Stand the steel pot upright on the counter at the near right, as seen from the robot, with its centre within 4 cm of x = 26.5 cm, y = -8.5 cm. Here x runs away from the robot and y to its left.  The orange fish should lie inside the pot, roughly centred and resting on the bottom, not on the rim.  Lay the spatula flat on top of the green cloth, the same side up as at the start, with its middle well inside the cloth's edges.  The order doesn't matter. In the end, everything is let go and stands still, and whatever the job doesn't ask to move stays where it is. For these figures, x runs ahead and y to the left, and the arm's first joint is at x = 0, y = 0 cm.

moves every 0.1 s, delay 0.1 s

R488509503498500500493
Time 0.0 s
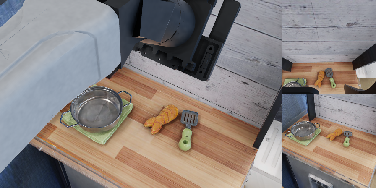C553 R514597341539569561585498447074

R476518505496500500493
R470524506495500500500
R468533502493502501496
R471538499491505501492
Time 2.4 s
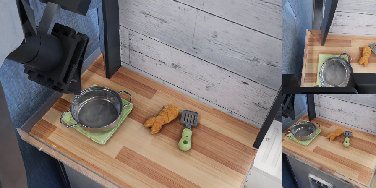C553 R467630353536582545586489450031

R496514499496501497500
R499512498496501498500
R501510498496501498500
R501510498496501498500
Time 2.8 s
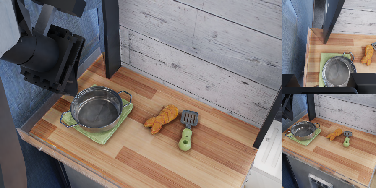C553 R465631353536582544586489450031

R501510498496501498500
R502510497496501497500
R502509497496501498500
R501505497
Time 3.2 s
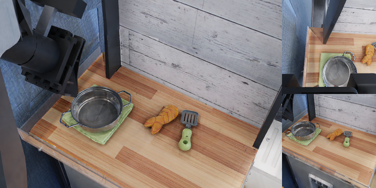C553 R465633353538583542585487449031

R501502497
R501500498
R501500498
R500500498
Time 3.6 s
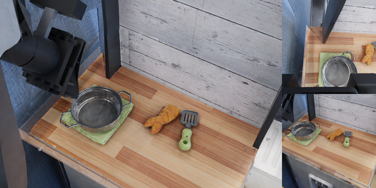C553 R465634353538582542585487449031

R500501497
R500501497
R501502497
R501501498
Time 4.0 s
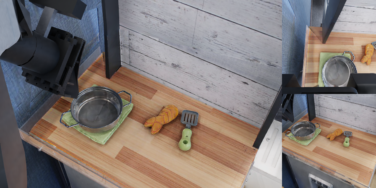C553 R465634353538583541585486449031

hold
hold
R504509510
R508517521
R508524524
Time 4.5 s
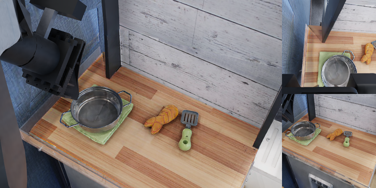C553 R466636353539584538585484449031

R508524525504499500500
R504520521506499501500
R501520517506498502500
R502520510504498501500
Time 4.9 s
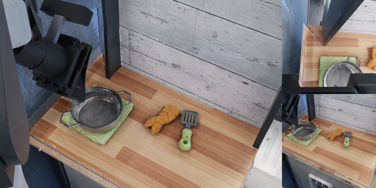C553 R467643358540583539584484449031

R503520505503499501500
R503515504503499501500
R503511504503499501500
R503508504502499501470
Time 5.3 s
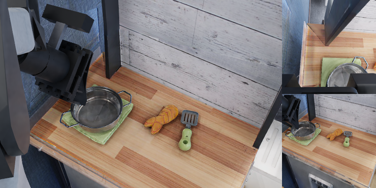C553 R467647359540583540585484449031

R503507503502499501470
R504506502501499501484
R503506501501499501495
R503506501501499501495
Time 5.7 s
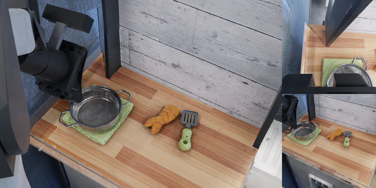C553 R467647359540583540585484449005

R503506501501500501495
R507485496
R510465490
R509466490
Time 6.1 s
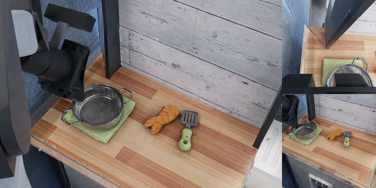C553 R470646359540582540584484448005

R505469492
R499476497
R497480499
R498481500
